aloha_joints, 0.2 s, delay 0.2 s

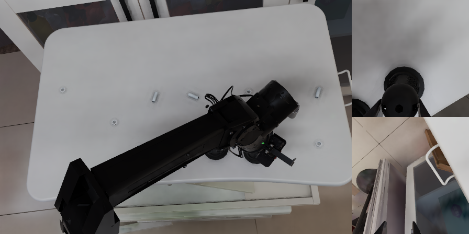R joints 7 104 104 -73 8 -142, 400 -293 116, 21 -13 -97, 55 84 0, 24. L joints -52 110 99 -53 -7 -11, 292 -35 58, 23 -17 -96, -61 -79 0, 35. Camera 0 11 849, 40 14 -90, 5 -99 -13
[-0.902, 1.912, 1.722, -0.932, -0.114, -0.188, 0.40, 0.116, 1.823, 1.814, -1.268, 0.137, -2.471, 0.27]

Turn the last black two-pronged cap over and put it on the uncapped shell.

[-0.918, 1.787, 1.487, -0.677, -0.147, -0.179, 0.00, 0.116, 1.823, 1.814, -1.268, 0.137, -2.471, 0.27]
